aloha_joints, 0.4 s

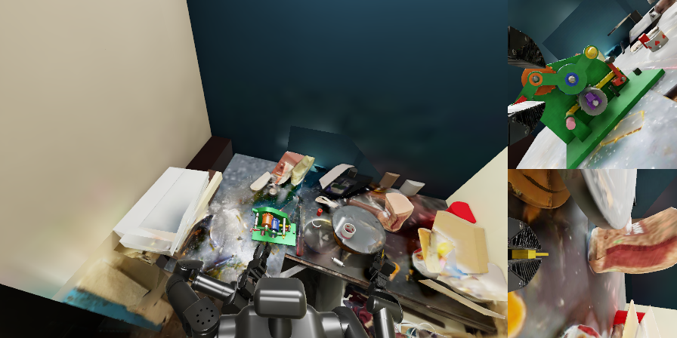R joints -148 -151 147 -108 -47 13 -21, 370 -667 16, 74 -60 -30, -62 -78 1, 10. L joints -65 42 -120 -136 -123 58 -80, 384 17 152, 92 -33 -21, 9 71 -70, 40. Camera -75 76 1192, 70 -1 -71, -2 -100 0
[-1.137, 0.738, -2.100, -2.382, -2.150, 1.009, -1.391, 0.38, -2.582, -2.637, 2.559, -1.881, -0.814, 0.226, -0.366, 0.09]

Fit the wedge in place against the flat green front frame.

[-1.137, 0.738, -2.100, -2.382, -2.150, 1.009, -1.391, 0.39, -2.498, -2.589, 2.465, -2.000, -0.802, 0.300, -0.420, 0.00]
